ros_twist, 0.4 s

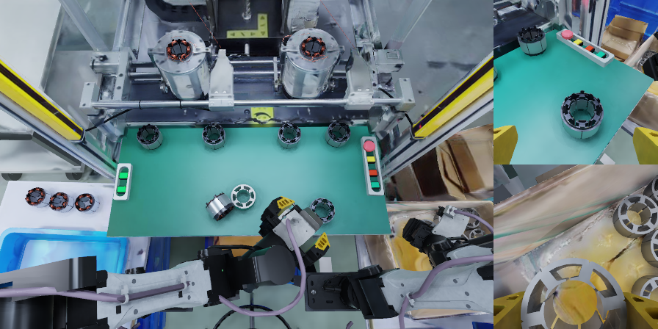R 139 -472 141, 47 -30 -83, -49 -87 3, 59. L 143 -118 323, 59 -70 -41, -75 -66 4, 83. Camera 45 -3 944, 34 1 -94, -1 -100 -1

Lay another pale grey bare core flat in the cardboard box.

right_twist: {linear: {x: -0.014, y: -0.016, z: -0.080}, angular: {x: -0.02, y: 0.00, z: -0.02}}
right_gripper: {position: 0.019}
left_twist: {linear: {x: -0.007, y: -0.024, z: -0.021}, angular: {x: -0.02, y: -0.01, z: -0.05}}
left_gripper: {position: 0.084}
